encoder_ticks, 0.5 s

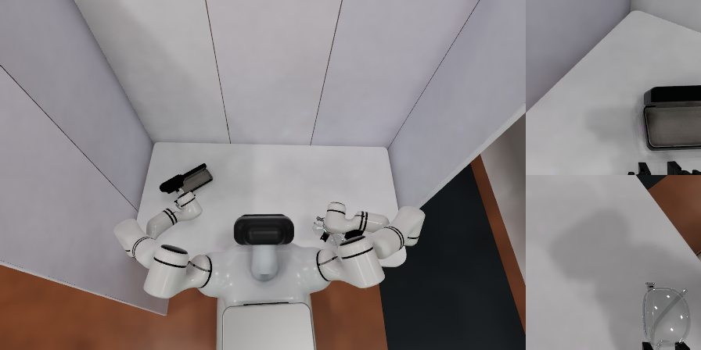R joints 25 79 -140 -125 -142 -89 20, 210 -263 84, 14 -10 -98, -78 61 -18, 28. L joints -28 -92 132 86 164 69 -268, 411 334 59, 46 27 -85, 51 -86 0, 25. Camera -183 6 1336, 48 -2 -88, -5 -100 -1
2332,2945,450,628,438,1036,2276,28,1726,1004,3550,3030,3914,2830,-1002,25

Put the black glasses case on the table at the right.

2331,2946,449,628,436,1035,2277,0,1688,997,3541,2912,3880,2755,-969,26
